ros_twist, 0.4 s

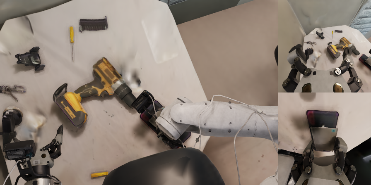R 277 -123 35, 7 5 -100, 51 -86 0, 67. L 353 241 231, 95 -14 -29, -14 -99 2, 120. Camera 188 -1 1291, 16 -5 -99, -30 -95 0

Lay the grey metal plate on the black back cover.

right_twist: {linear: {x: -0.005, y: 0.008, z: -0.017}, angular: {x: 0.00, y: 0.00, z: -0.01}}
right_gripper: {position: 0.057}
left_twist: {linear: {x: 0.000, y: 0.000, z: 0.000}, angular: {x: 0.00, y: 0.00, z: 0.00}}
left_gripper: {position: 0.120}
